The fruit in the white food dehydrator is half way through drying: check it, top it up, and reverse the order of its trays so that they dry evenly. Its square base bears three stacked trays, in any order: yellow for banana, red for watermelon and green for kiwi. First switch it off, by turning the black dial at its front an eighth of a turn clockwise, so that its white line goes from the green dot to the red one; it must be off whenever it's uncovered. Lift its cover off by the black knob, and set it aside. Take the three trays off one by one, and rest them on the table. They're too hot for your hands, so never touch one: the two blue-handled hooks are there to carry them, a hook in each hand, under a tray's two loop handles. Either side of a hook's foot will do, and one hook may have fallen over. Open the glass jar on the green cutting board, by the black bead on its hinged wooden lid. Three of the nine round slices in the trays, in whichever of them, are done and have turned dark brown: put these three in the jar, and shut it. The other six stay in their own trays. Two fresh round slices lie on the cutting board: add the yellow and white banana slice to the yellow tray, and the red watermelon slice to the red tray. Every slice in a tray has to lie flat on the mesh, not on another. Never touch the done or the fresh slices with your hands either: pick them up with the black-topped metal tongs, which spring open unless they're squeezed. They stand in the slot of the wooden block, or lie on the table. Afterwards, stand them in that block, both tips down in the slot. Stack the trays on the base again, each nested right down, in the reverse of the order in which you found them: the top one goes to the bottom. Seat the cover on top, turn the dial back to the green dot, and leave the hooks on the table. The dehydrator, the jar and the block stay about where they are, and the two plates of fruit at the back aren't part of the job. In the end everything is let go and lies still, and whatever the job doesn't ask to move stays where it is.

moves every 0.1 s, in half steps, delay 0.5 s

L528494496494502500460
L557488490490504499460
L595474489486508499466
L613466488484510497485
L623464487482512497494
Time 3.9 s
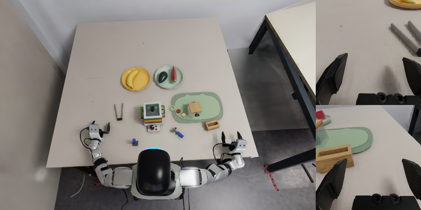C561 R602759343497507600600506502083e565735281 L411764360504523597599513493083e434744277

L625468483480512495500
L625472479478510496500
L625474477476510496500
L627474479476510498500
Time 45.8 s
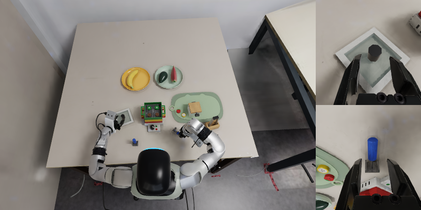C561 R531762339484598514435501424037e564711306 L441762366535550579591500459042e425732285

R498498502
hold
hold
R494518504
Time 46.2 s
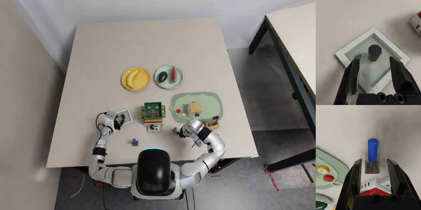C561 R531763339484598513436500423037e564710306 L441762366535550579591500459042e425732285

R492538507
R492546507
R496542504
R496534504e496494504
R498532502e498488506
R498522494
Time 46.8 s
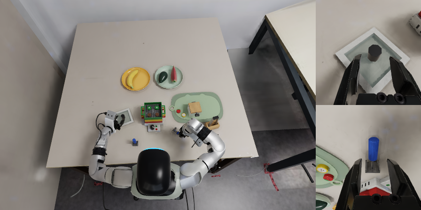C561 R530764340484598514436500423037e563711307 L441762366535550579591500459042e425732285

R499514492
R500504496498500500464
R502502498500500500464
R500502498500500500478
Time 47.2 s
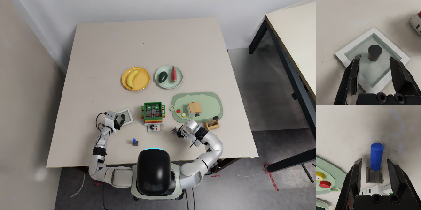C561 R529770341484598515436502423037e562713308 L441762366535550579591500459042e425732285

R500502498500500500484
R500502496498500500484
R500502496498500500484
hold
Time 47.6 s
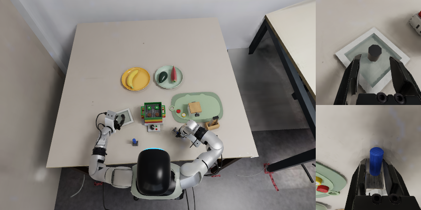C561 R529772341484598514436501423020e562712308 L441762366535550579591500459042e425732285

hold
hold
hold
R500476498
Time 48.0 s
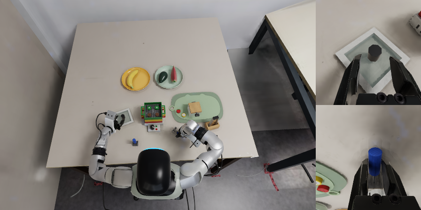C561 R529772341484598515436501423018e562711308 L441762366535550579591500459042e425732285

R500452498
R498446502505508514490
R492456505510514525490e528474474
R490470507512522533490e533484463
R480478505511524537490
R482482505509526539490
R485474511509528541490
R487472513507530542490
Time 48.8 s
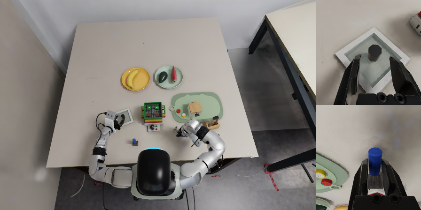C561 R530766340482597515434499425018e564709307 L441762366535550579591500459042e425732285

R487472513505532542490
R487474513503532542490
R489472513501534542490
R491472515499534542490
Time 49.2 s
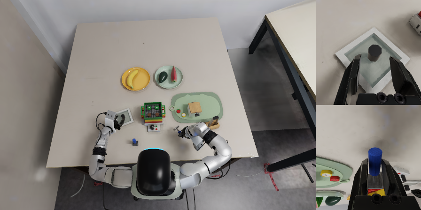C561 R529764339467592522424488436018e569707300 L441762366535550579591500459042e425732285

R493472513497534540490
R495472514495536542490
R497474514493536543490
R497474514493536543490
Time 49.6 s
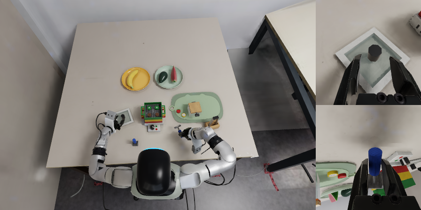C561 R528762340452582530418469452018e573708293 L441762366535550579591500459042e425732285

R499474514491536543490
R501474512491536541490
R501474512489536543490
R503476512489536543490
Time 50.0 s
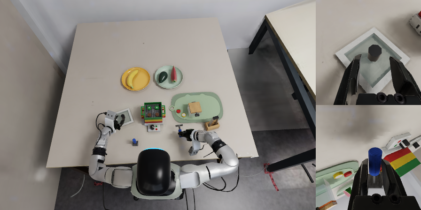C561 R527759340441572537420448471018e574708288 L441762366535550579591500459042e425732285

R501476510487536543490
R503476510485536543490
R501476510485536543490
R503478510485534545490
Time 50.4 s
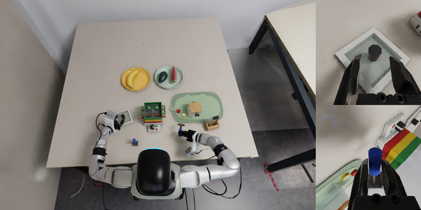C561 R527757341433560545431429492018e575709285 L441762366535550579591500459042e425732285

R503480508485534543490
R503480508485534545490
R502482506483532545490
R503482508483532545490
